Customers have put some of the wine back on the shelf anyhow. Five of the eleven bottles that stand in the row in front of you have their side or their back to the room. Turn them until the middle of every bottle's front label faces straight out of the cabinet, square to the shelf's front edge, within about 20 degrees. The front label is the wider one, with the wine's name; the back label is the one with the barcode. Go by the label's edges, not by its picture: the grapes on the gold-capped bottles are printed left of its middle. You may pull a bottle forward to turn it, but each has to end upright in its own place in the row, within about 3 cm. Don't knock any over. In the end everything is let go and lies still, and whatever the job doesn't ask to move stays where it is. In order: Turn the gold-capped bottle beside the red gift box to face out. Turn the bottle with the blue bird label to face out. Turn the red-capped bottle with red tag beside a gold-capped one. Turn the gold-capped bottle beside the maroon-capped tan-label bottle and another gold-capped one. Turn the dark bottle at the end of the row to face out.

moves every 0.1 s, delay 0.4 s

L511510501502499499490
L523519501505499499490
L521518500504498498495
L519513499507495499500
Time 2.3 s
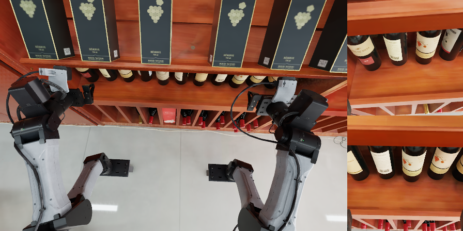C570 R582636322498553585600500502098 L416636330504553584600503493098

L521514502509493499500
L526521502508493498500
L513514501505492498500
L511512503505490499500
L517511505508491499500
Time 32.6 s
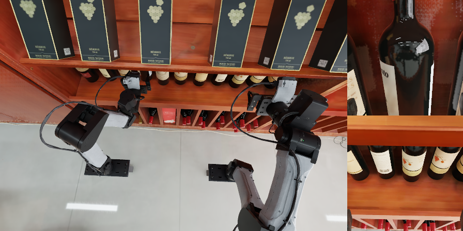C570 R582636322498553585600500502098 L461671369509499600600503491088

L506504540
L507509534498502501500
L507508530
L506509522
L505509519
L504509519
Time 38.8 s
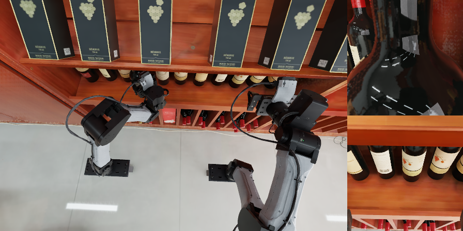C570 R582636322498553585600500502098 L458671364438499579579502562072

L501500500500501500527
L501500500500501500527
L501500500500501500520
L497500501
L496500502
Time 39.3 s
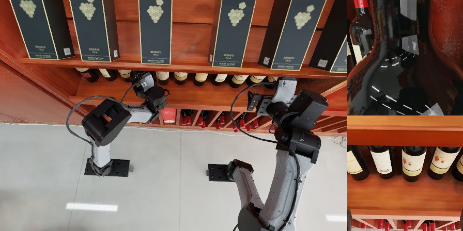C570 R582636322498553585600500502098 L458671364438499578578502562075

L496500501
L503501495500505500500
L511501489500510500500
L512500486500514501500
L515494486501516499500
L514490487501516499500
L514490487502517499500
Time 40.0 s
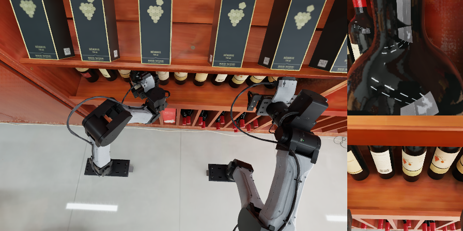C570 R582636322498553585600500502098 L459672363440499580580503560098

L509492491502517499500
L505493495501516500500
L504492498501516500500
L504491499501517500500
L502492499501521500500
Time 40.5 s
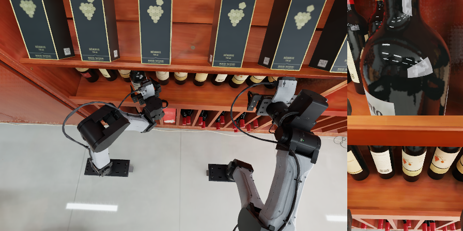C570 R582636322498553585600500502098 L463673356456499590590503544098

L499493500501525500500
L498492500502528500500
L502493500502530500500
L505493500502532500500
L507494499502533501500
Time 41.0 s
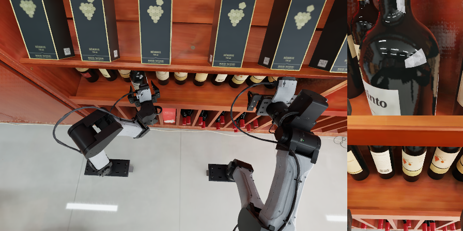C570 R582636322498553585600500502098 L464673354473500596596504527098

L507493498502533501500
L509494496502534501500
L509493495502534501500
L510494494502535501500
L510493493502535501500
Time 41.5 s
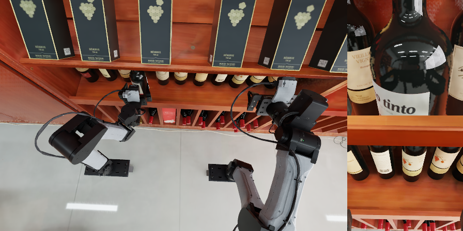C570 R582636322498553585600500502098 L460673354504500600600502496098

L509495492502535501500
L509495493502535501500
L509495495502534501500
L516494505502530501500
L520494511502524501500
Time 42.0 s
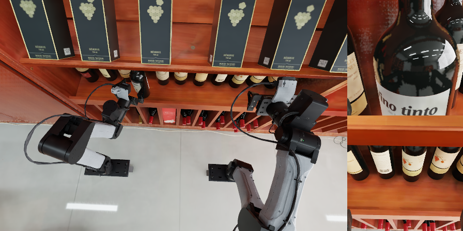C570 R582636322498553585600500502098 L457673355537500593593501463098

L519496513501519501500
L513497512501514501500
L507497509501509501500
L506497508501507501500
L505498509501505501500
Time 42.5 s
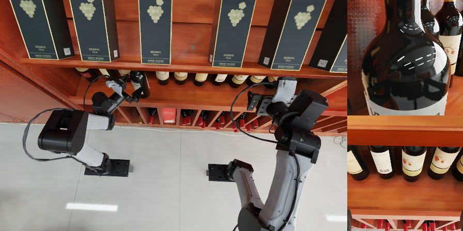C570 R582636322498553585600500502098 L460672356564499577577501436098

L505498510501504501500
L505498509501503501500
L507498509501503501500
L506498509501503501500
L505499507501503501500
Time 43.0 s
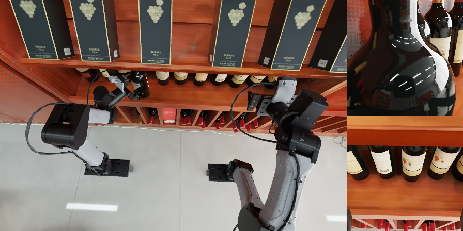C570 R582636322498553585600500502098 L463671359572499570570502428098

L505498504501503501500
L505498502501503501500
L504498502
L504498502
L504498502
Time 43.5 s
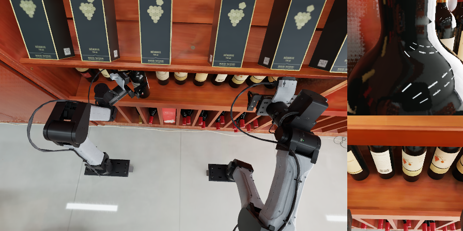C570 R582636322498553585600500502098 L464672361572499569569501428098

L503499502
L502500501
hold
hold
hold
hold
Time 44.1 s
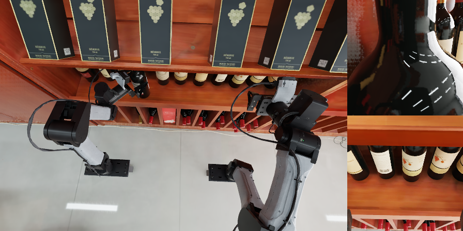C570 R582636322498553585600500502098 L464671362573498568568503427098

L501500500500500500460
L500500500500500500460
L500500500500500500474
L500500500500499499479
L500500500500499499479
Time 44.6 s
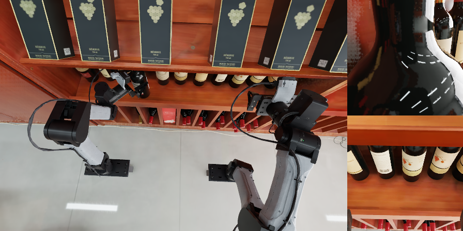C570 R582636322498553585600500502098 L465671362574498567567503426087

L499500500499499500479
L499491500
L500481500
L498481504500494499490
L496482508502488498490
L495483514503481497490
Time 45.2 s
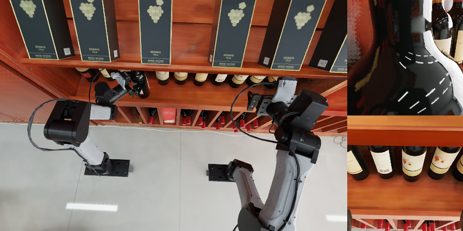C570 R582636322498553585600500502098 L465671362574499567567503426072

L493484518503476497490
L489486521503472497490
L485487524503470497490
L482488527503468497490
L480489530504467498490
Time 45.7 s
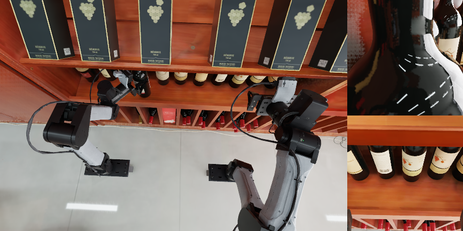C570 R582636322498553585600500502098 L467671364569502573573502431072

L478488534504466498490
L477488535503466498490
L477488534503468498490
L477488531503472499490
L478488526503476499490
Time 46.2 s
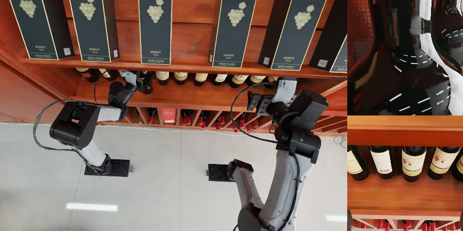C570 R582636322498553585600500502098 L469671373543501590590502457072

L480488521503480499490
L483490517503485499490
L485491514503489499490
L487493512503491500490
L489494511503493500490
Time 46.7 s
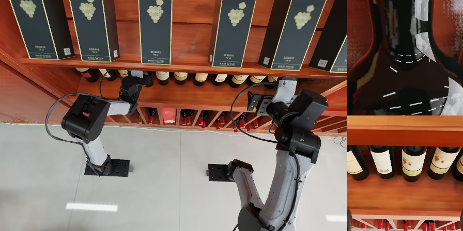C570 R582636322498553585600500502098 L467671384518501598598502482072

L490496511502493500490
L491497510502494500490
L492497508502495500490
L492497505501496500490
L492497504501496500490
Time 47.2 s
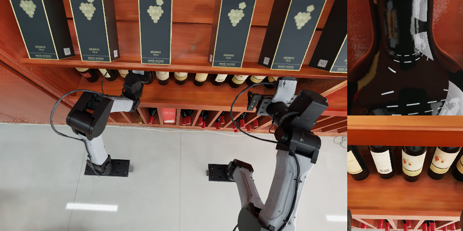C570 R582636322498553585600500502098 L466671388511500599599502489072

L492497503501497500490
L492497503501497500490
L492497503501497500490
L494497503501497500490
L495497502
L496497501
L496498501
L496498501
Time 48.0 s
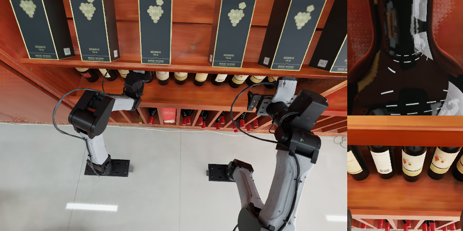C570 R582636322498553585600500502098 L466671390510500600600503490072

L496498501
L497498500
L497498500
L497498500
L498498500
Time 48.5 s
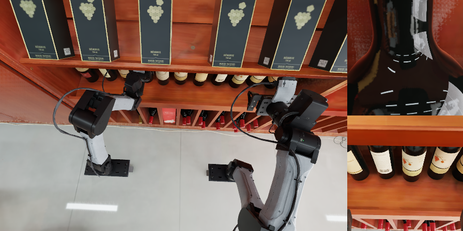C570 R582636322498553585600500502098 L465671390509499600600503491072

L498498500
L498498500
L499498500
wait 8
L499499500500500500520
L499499500500500500520
L500499500500500499515
L506500499
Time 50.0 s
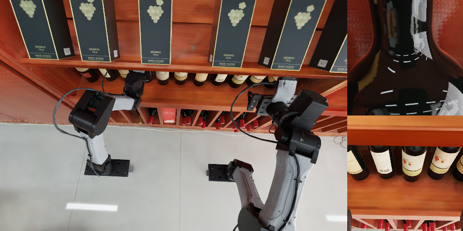C570 R582636322498553585600500502098 L465671390508499600600503492072

L507501498500503499500
L507500498500503499500
L506501483500503499500
L505501468
L502504467
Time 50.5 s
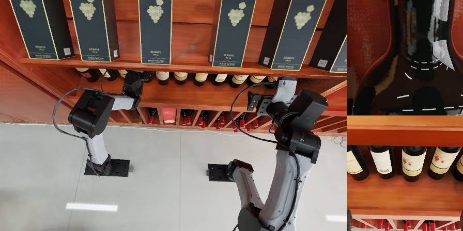C570 R582636322498553585600500502098 L463671391505499600600504495090

L501505463
L500507459
L499509452497500500500
L500508463
L489508467
L478509467497498500500
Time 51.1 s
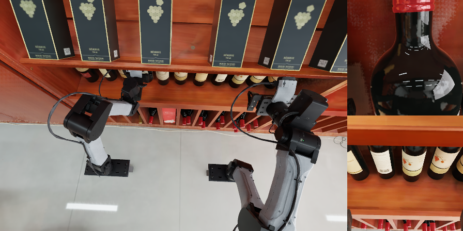C570 R582636322498553585600500502098 L462669380507497600600503494090

L471510463497498500500
L478507473
L471509484498498500500
L464511491497498500500
L456511493497498501500
